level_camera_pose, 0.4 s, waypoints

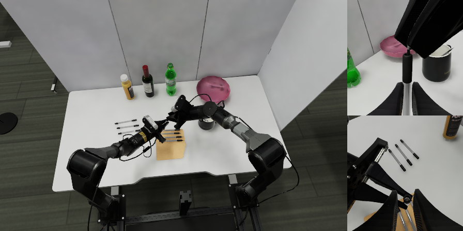R -30 830 461, -78 59 21, 36 14 92, 16. L -55 885 457, 70 26 66, 65 13 -75, 8. Camera 1063, -1 87 49, 100 2 0
R493708365422559521536514592016 L486721364570526566565513425008

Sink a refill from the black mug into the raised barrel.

R498703364426561529539503592017 L487724363568534565563517424000
